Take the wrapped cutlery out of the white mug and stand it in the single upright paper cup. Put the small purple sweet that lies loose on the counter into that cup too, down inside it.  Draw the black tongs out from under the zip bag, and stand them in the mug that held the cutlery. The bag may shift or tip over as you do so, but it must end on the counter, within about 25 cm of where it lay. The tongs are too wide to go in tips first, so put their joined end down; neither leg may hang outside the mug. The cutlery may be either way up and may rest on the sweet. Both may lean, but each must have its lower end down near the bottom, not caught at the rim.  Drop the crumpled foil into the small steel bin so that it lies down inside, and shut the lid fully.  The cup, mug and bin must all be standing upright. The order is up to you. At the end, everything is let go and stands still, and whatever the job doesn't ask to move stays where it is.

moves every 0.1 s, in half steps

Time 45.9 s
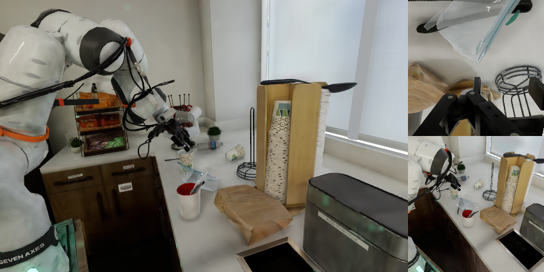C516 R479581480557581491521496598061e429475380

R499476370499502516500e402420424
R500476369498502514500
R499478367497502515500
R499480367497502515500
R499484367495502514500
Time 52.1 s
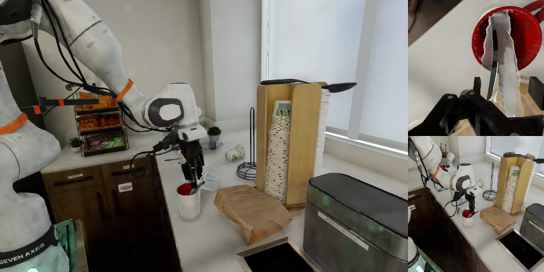C516 R490591412511599495530501595061e402458363

R506504505501500494488
R506504505501500494478
R504506502500502497487
R500506500499502498474
R500504500500500500485
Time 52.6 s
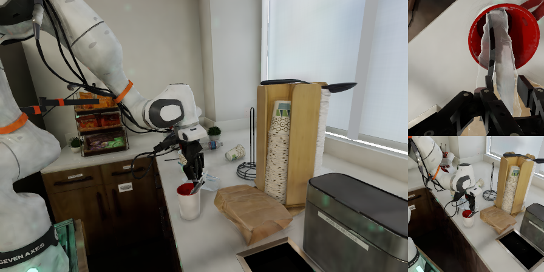C516 R491592412513599496531500595036e403458363

R500502500500500500464
R500500500500500500473
R499500498500500500481
R499500498500500500482
R499500498500500500482
hold
R500476500498500494490
R500452500497500490490
R498424501495500486490
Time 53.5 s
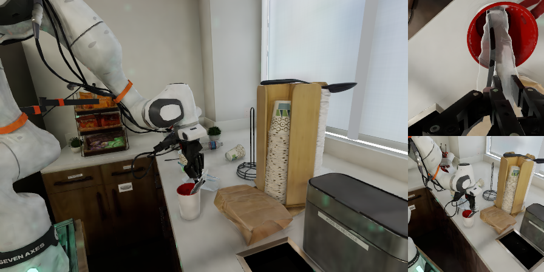C516 R491591413514599496531500595018e402458363

R496400501494500482490
R492388499493500485490
R486382495491498489490
R486382491492498493490
R488382491495498496490
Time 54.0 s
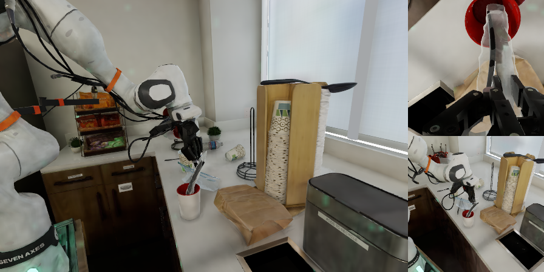C516 R493573414524597492532500595018e385457366

R492382496
R493384500
R489394521501496502490
R486402541502494503490
R478428567501490504490
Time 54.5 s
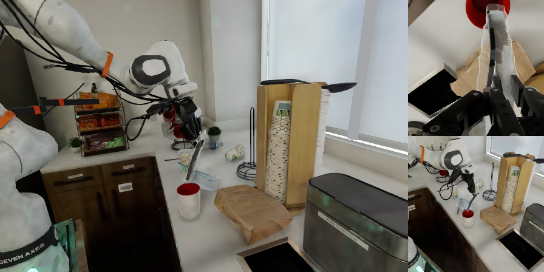C516 R493556416527596491532500595018e376458366

R476452584502488506490
R476474597502488506490
R476490604502490506490
R479500607502492509490
R483502606500492507490
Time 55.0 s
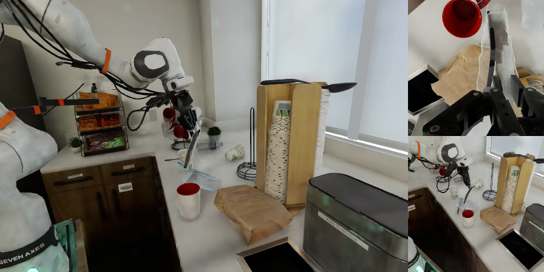C516 R490552430528596493526499597018e377458367

R487502605500492507490
R489500604500492507490
R489500604500492507490
R489500604499492508490
R489500604499492508490
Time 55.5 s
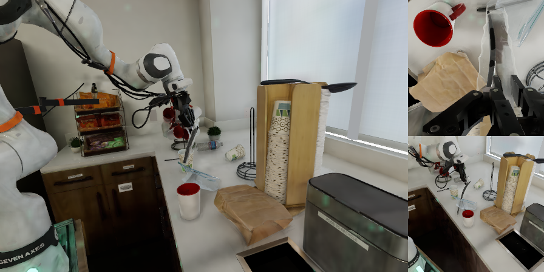C516 R487554450529596494519500598018e390458368

R490500606502494509490
R491500607502494509490
R489502607502494509490
R487504608500494510490
R487506608500492510490
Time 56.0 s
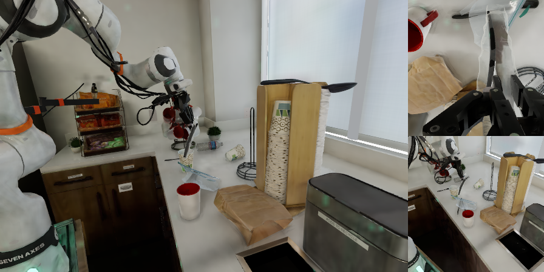C516 R485554468529596496514499599018e407461369

R487506608499492508490
R489506607499494508490
R489508604499494508490
R491508603498494507490
R492510602496494508490
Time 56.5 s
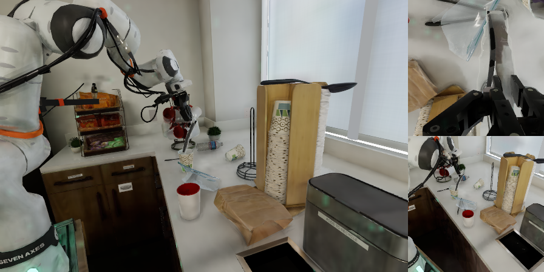C516 R482555484528596499509498600018e421468375

R492512602495494506490
R493512603495494506490e538568589
R494514600496494505490e528568592
R497510572495496504490
R496508564495496504490
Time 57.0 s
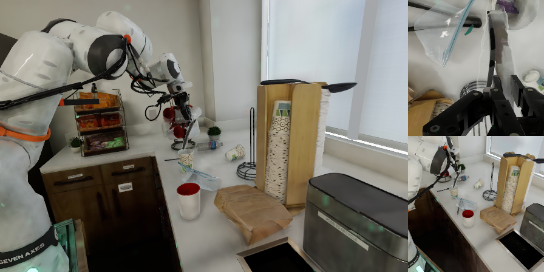C516 R479557503527596501504498600018e428478388

R500504556494496502490
R500504553494496502490
R498504544492496503490
R496506538492494503490
R497506532494494502490
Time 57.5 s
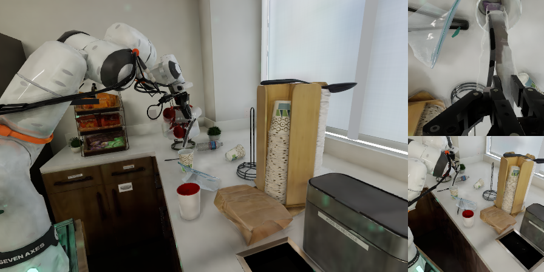C516 R479557512526596502504497600018e430484395

R498504527494494502490
R500504523493494500490
R499502521491494502490
R497502520491494502490
R497502520493494500490
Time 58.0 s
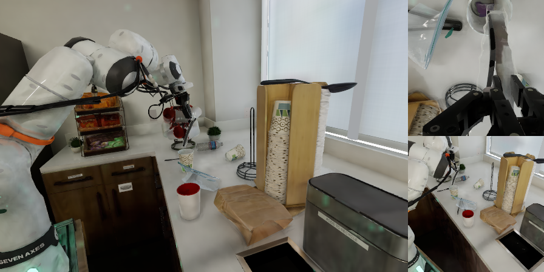C516 R479557516526597502503497600018e430488398

R497504512493494500490
R498504507493494500490
R498502501493496500490
R499502498493496500490
R498500497493496500490
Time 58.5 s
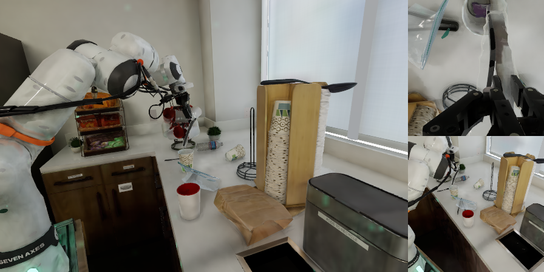C516 R479558518526597502502497600018e430489400

R498502497493496500490
R496502498493496500490
R496502501
hold
hold
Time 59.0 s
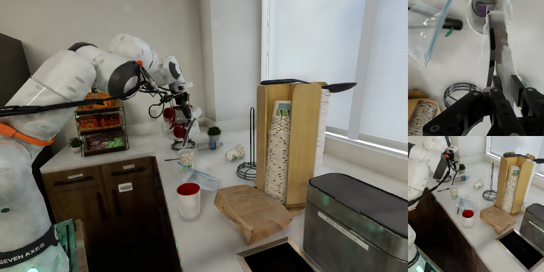C516 R478558518526596499500501600018e429490402

hold
hold
hold
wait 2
R498522497
R498544497
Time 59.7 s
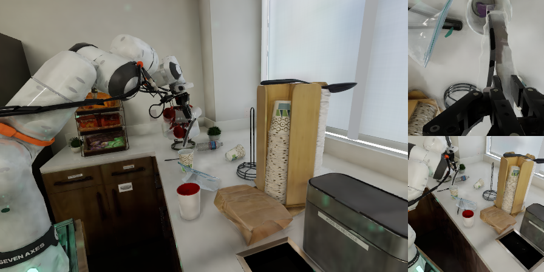C516 R479558518526597499500501600018e429491402

R500572497
R502592499502500503490
R503596500
R504590499
R503562500506502498490
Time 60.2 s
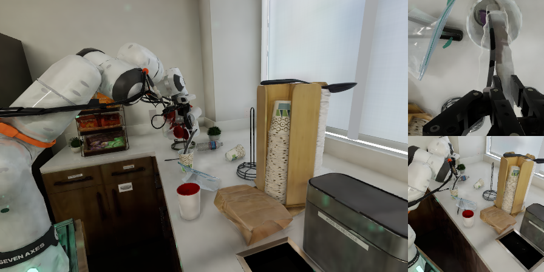C516 R478573517522597498499502600018e432495403

R503548500505502496490
R504536502505502494490
R504524502505502494490
R507526502505504494490
R507526502505504494490
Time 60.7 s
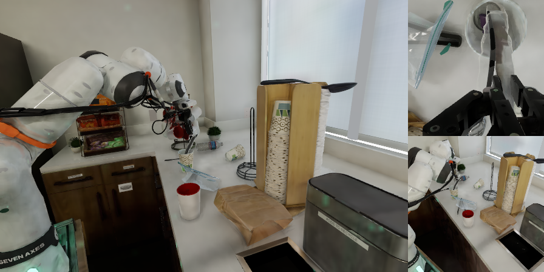C516 R478580517521598498499502600018e433496403

R508528501505502494490
R507524502505502494490
R507522502505502494490
R507522502505502494490
R507522502505502494490
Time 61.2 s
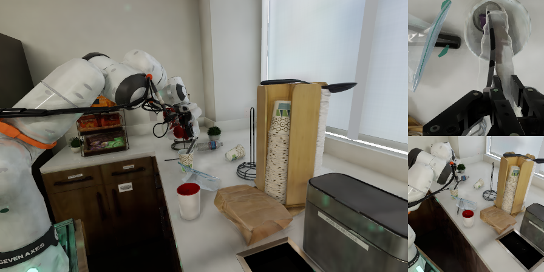C516 R479584517521598498499502600018e434498404

R505516504505502494490
R505512504504502495490
R504506502505502494514
R505504504505502494512e495490496
R505502504505502494524
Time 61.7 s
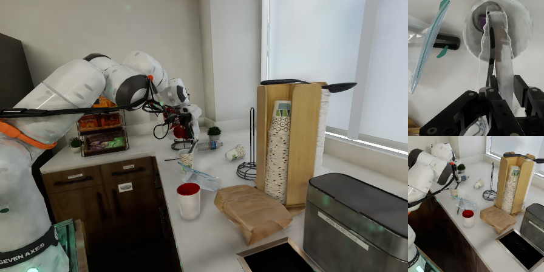C516 R479586517521598498499502600026e434498404

R504500502504502495515
R499498498502502496521
R498496497501502494515
R499494496501500494507
R499494496
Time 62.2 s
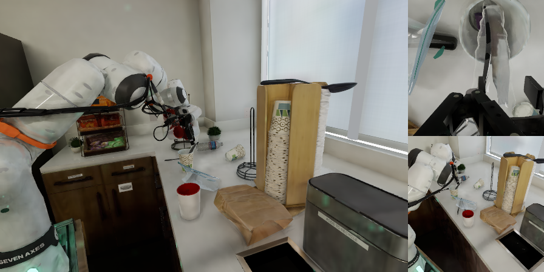C516 R479586517523597500500500600052e434498404

R502494496
R502496496
hold
hold
hold
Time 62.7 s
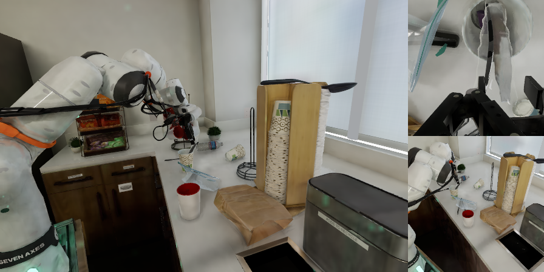C516 R480585517524597500500500600052e433496403

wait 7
R494480502
R490458503
R482430499
R474408495500498503500
R466422466496484505482
R463444438495472506482
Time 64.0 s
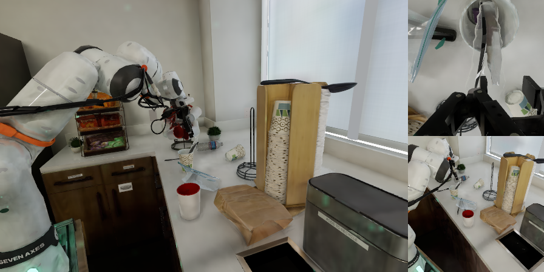C516 R477575517526597503497498600043e432491400

R466486410493460508486
R471516396493454508500
R472536391493450508500
R469542390495448506500
R466540393496448505500e474432419
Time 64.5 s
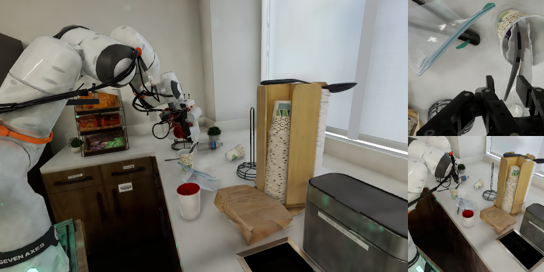C516 R475579503522597507470500595034e433481386

R465534396495448504500e467434424
R468530396495448504500
R468524399497448502500
R470524402497448502500
R473526402497448502500
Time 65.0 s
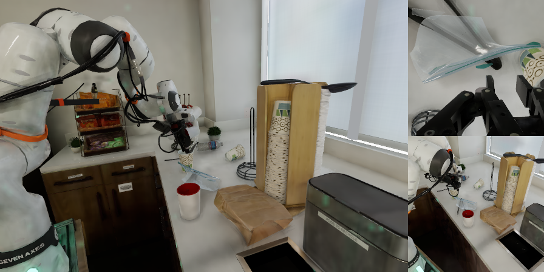C516 R471588485517598512442501581034e431474375

R473526405498448501500
R475526408498448501500
R475524411498450501500
R476524413498450501500e467470457
R478522416498448501500e468472459
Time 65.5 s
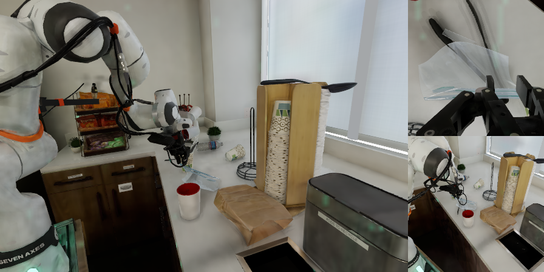C516 R468597468510598515420500559034e429470365

R481522419500450500500
R487508444500462497500
R489506453500466497500
R491502462500468497500
R492500466500470497500
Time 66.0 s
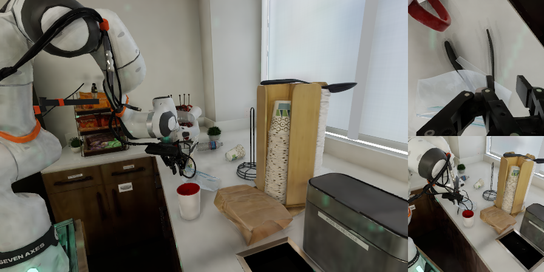C516 R465602455506599516408499540034e428468359

R497498472500474497500
R501496479500478497500
R502494486502480496500
R504492492503482498500
R504490495503484498500
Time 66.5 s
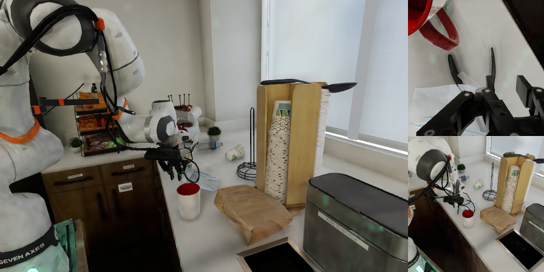C516 R463605449503599515405498530034e428468356

R505490496503484498500
R505490496503484498500
R504492499505484496500
R505490504505488496500
R507488510505490496500
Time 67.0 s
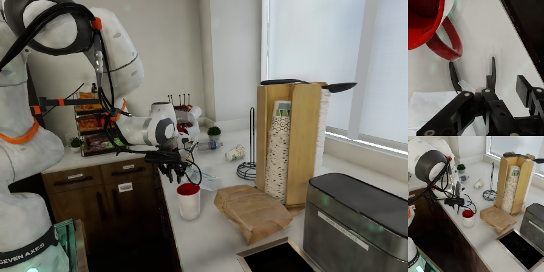C516 R463606446502599515403498525034e428468354

R508484514503492498500
R509482516503494498500
R509482516503494498500
R509484516503494498500
R510486513503496498500
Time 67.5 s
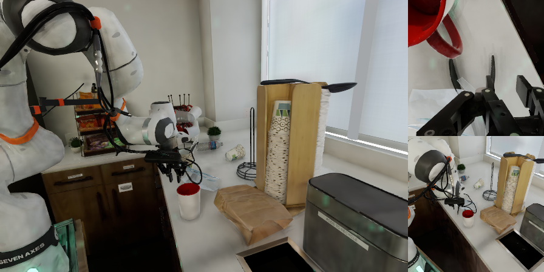C516 R463605447503599516403499523034e428468354

R509490511
R506492508
R504496505
hold
hold
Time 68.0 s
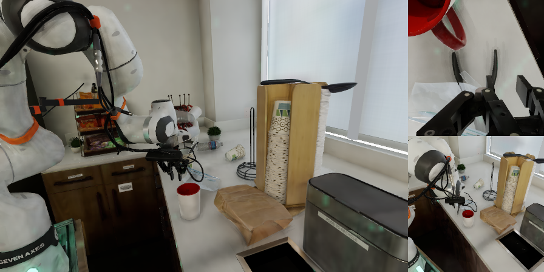C516 R464604448504598517402500522034e428468354

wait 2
R500520503
R501540504
R502556509
R501564514
R499548516
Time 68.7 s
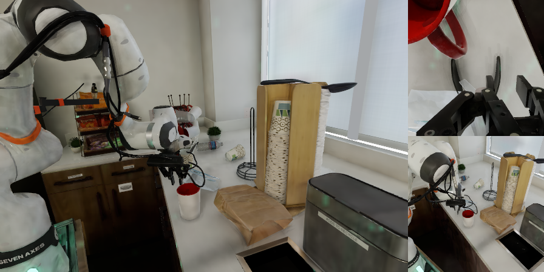C516 R464610447503599516402500521034e431470356

R501544517
R503540518
R504532515
R503532513
R501530512
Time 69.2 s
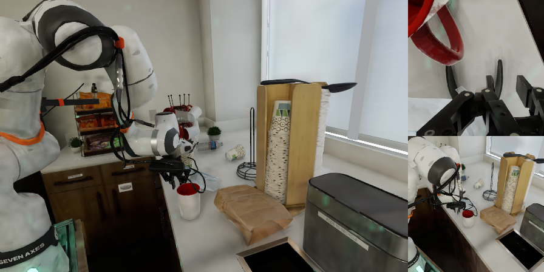C516 R464616449502599517402499521034e437474359

R503530510
R500528510
R500526510
R500526510
R502522509
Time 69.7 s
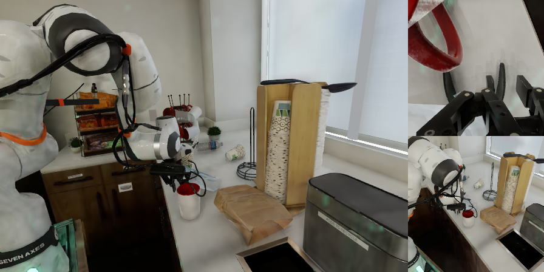C516 R464620450502599517402499521034e439477361

R502518509
R500512507
R502510506
R501508504
R501508504500502497490
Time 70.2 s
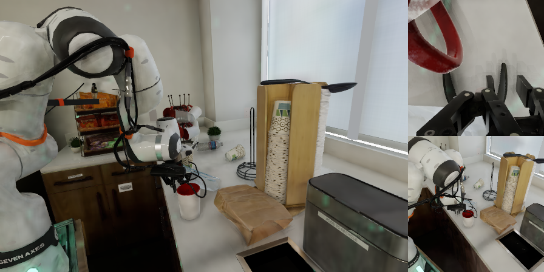C516 R465621450503599517402499521032e440478361

R498508504502502499490
R498504504500502500483
R500500500500502500490
R502500499500500500479
R502500499500500500486
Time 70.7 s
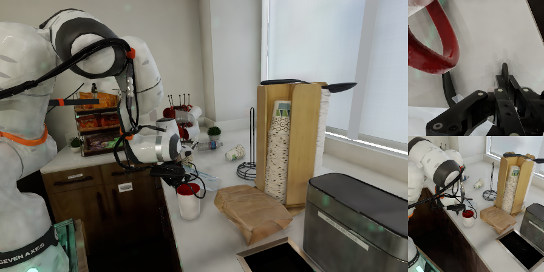C516 R464622451503598517402499522010e440478362

R500500497500500500489
R499500498500500500492
R499500498500500500493
R499500498500500500493
R485498504498508501493
R470496507498516501493
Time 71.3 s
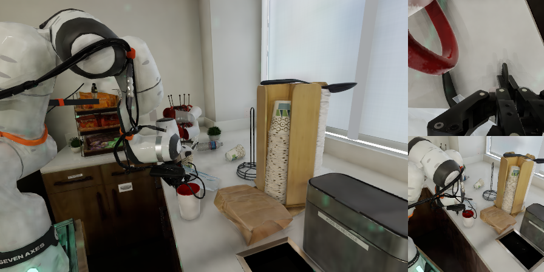C516 R464622451503598517403499524007e440478363

R457494510496522501493
R449490509493526500493
R447484490490524500493
R448476469486522501493
R457466444481518502493
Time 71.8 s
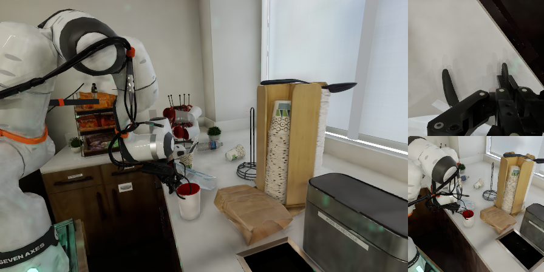C516 R455621455502599516407496537007e437476366

R464458430478514501493
R467448414474508502493
R469442403470504503493
R470438395465500504493
R470436392464498505493
